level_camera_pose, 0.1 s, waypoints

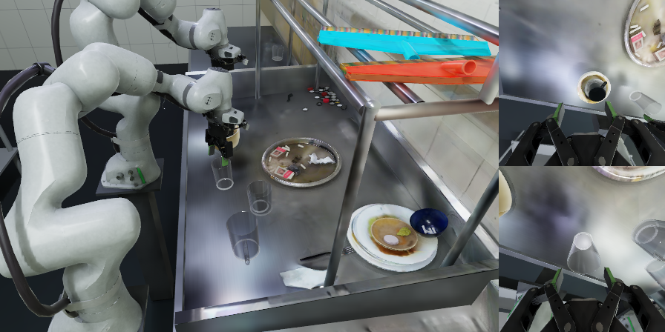R -112 748 1012, -5 99 -10, 60 -5 -79, 87. L -104 634 1353, 10 100 0, 39 -4 -92, 87. Camera 850, 0 61 79, 100 -1 0
R472687503495599490560495421087 L474659588510600500539496408087

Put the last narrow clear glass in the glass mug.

R474692504497600491561495421087 L474659588510600500538496408087
